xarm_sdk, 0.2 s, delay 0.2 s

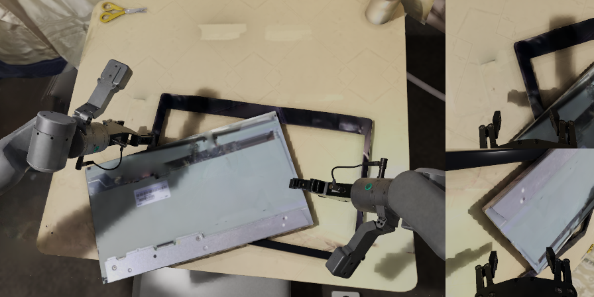R 310 -265 73, 22 57 -80, 10 80 59, 70. L 431 113 83, 40 -15 -90, -38 -93 -1, 70. Camera 152 -202 857, 29 14 -95, 4 -99 -13
right.set_servo_cartesian([309.5, -265.1, 73.4, 143.2, 6.7, 167.7])
right.set_gripper_position(841)
left.set_servo_cartesian([430.7, 113.4, 83.0, -179.1, -25.6, -22.6])
left.set_gripper_position(841)

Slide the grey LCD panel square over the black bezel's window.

right.set_servo_cartesian([327.1, -262.6, 78.0, 150.0, -0.9, 154.5])
right.set_gripper_position(850)
left.set_servo_cartesian([379.0, 144.8, 94.4, -177.7, -22.0, -36.0])
left.set_gripper_position(849)
